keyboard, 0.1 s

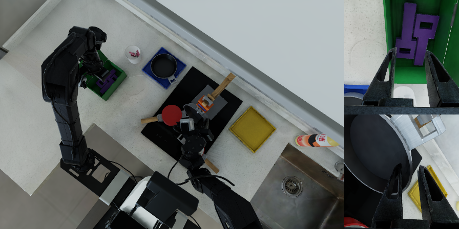R 126 729 96, 40 45 80, 77 -63 -3, 18. L -311 775 293, -12 98 -15, -79 0 61, 31. Camera 900, 0 99 17, 100 0 0

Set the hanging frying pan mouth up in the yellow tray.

R> f1 w1 x1 L> x1
